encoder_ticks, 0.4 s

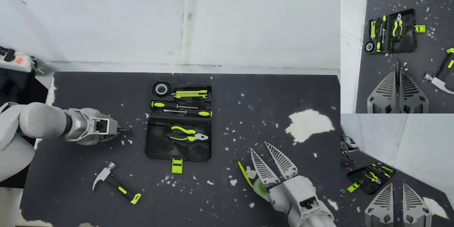R joints -100 -25 8 -164 4 -70 15, 464 -193 186, 84 21 -50, 38 -89 26, 33. L joints -7 73 90 -108 -14 24 -56, 553 253 92, 23 -27 -93, -97 5 -25, 11. Camera 330 56 808, 37 1 -93, 1 -100 -1
910,1762,2142,179,2097,1253,2223,33,1963,2875,3067,824,1890,2326,1406,11

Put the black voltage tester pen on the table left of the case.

1077,1657,2080,249,2123,1180,2273,34,2024,2938,3033,827,1913,2253,1406,5
